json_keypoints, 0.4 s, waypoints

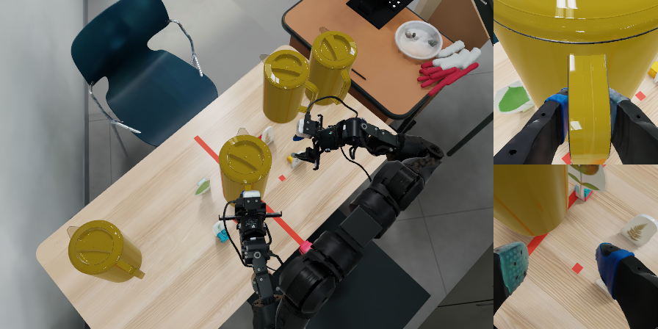R 277 -135 286, 57 46 -68, 61 -80 -3, 45. L 274 57 282, 70 -57 -42, -65 -76 -6, 14. Camera 24 312 1415, 26 -26 -93, -71 -71 0
{"right": {"points": [208.2, -189.8, 367.2, 257.2, -108.9, 286.5, 296.5, -160.6, 284.7]}, "left": {"points": [189.8, 125.7, 333.0, 263.1, 44.2, 281.3, 285.4, 70.3, 283.2]}}

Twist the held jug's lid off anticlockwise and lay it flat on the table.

{"right": {"points": [215.0, -182.4, 379.5, 261.4, -102.0, 296.9, 301.1, -153.0, 294.9]}, "left": {"points": [167.4, 87.9, 287.0, 252.9, 21.0, 235.1, 263.9, 37.7, 235.5]}}
